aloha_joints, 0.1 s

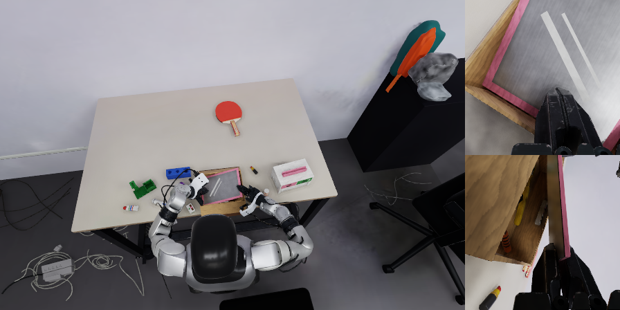R joints -12 -53 26 -2 -57 -23 -1, 315 -84 82, 66 72 -23, -2 32 95, 3. L joints -39 31 -24 -5 -10 70 -46, 324 59 48, 38 -55 -75, -82 -57 0, 0. Camera -134 -40 1051, 54 -2 -84, -5 -100 -1
[-0.681, 0.545, -0.418, -0.094, -0.169, 1.225, -0.806, 0.00, -0.209, -0.919, 0.458, -0.027, -1.002, -0.409, -0.023, 0.04]

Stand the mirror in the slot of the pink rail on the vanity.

[-0.743, 0.599, -0.388, -0.186, -0.202, 1.357, -0.854, 0.00, -0.209, -0.919, 0.458, -0.027, -1.001, -0.409, -0.022, 0.00]
